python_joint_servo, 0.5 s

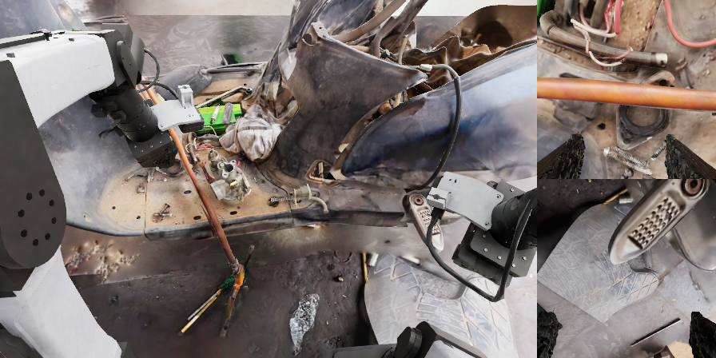R joints -32 61 52 -69 1 -85, 161 -308 129, 16 -13 -98, 77 -61 20, 79. L joints 0 113 83 -54 7 64, 392 176 54, 11 -13 -98, -91 -42 -5, 52. Camera 29 23 556, 50 -8 -86, -8 -100 4
right.servo_j([-0.567, 1.069, 0.901, -1.197, 0.025, -1.482])
right.gripper.move(0.079)
left.servo_j([-0.004, 1.965, 1.453, -0.937, 0.129, 1.117])
left.gripper.move(0.052)

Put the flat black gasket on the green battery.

left.servo_j([-0.016, 2.026, 1.396, -0.878, 0.132, 1.103])
left.gripper.move(0.053)
